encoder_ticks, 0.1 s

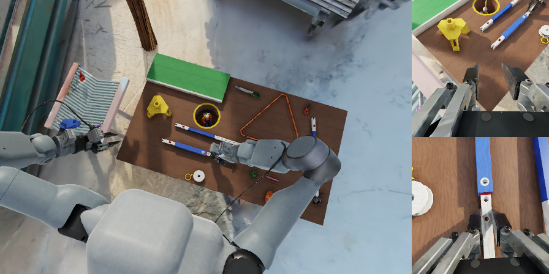R joints -150 -70 56 94 72 5 -7, 360 -37 169, -1 49 -87, 100 1 -1, 14. L joints 75 32 28 -119 -69 -33 13, 273 348 360, 48 -52 -71, -72 -69 2, 32. Camera 115 -83 1541, 23 7 -97, 30 -95 0
336,1256,2681,3116,2870,2102,1963,14,2897,2415,2367,696,1266,1677,2198,32

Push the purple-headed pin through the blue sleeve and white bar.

336,1256,2681,3116,2870,2102,1963,0,2853,2419,2442,735,1207,1635,2248,32
